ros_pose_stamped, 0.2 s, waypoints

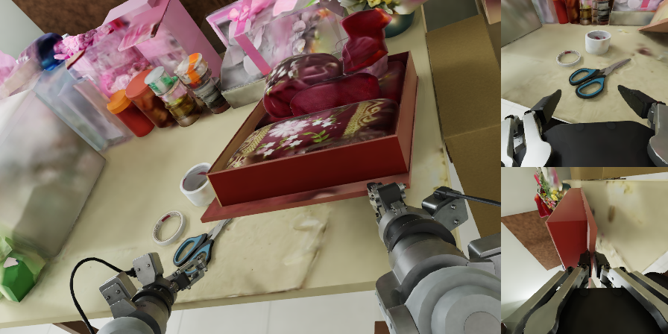R 510 -77 174, 83 40 -40, -45 5 -89, 10. L 521 357 49, 78 26 -57, 32 -95 0, 97. Camera 91 -242 705, 63 46 -63, 12 -86 -50
right_pose: {position: {x: 0.5102, y: -0.0766, z: 0.1740}, orientation: {x: -0.647, y: 0.528, z: -0.232, w: 0.498}}
right_gripper: {position: 0.0098}
left_pose: {position: {x: 0.5207, y: 0.3571, z: 0.0491}, orientation: {x: -0.875, y: -0.145, z: -0.455, w: 0.074}}
left_gripper: {position: 0.0972}

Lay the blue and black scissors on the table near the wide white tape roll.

right_pose: {position: {x: 0.4999, y: -0.0740, z: 0.1455}, orientation: {x: -0.654, y: 0.530, z: -0.225, w: 0.491}}
right_gripper: {position: 0.0000}
left_pose: {position: {x: 0.5074, y: 0.3506, z: 0.0704}, orientation: {x: -0.876, y: -0.142, z: -0.456, w: 0.073}}
left_gripper: {position: 0.0967}
